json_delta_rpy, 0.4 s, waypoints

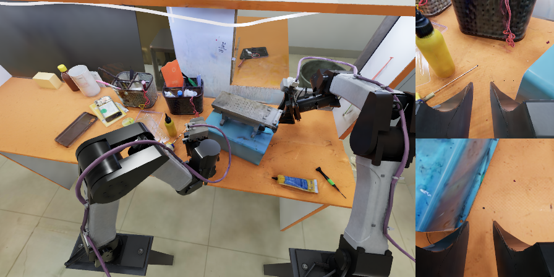R 472 -189 53, 4 88 -48, 100 -7 -5, 29. L 378 122 53, 92 38 -8, 38 -93 -4, 20. Camera -21 8 624, 56 8 -83, 8 -100 -4

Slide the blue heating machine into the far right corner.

{"right": {"position": {"x": -6.0, "y": 9.9, "z": 0.5}, "rotation": {"roll": 2.6, "pitch": 3.8, "yaw": -0.2}, "grip": 0.32}, "left": {"position": {"x": 0.6, "y": -0.7, "z": -2.1}, "rotation": {"roll": -1.2, "pitch": -0.8, "yaw": 0.2}}}
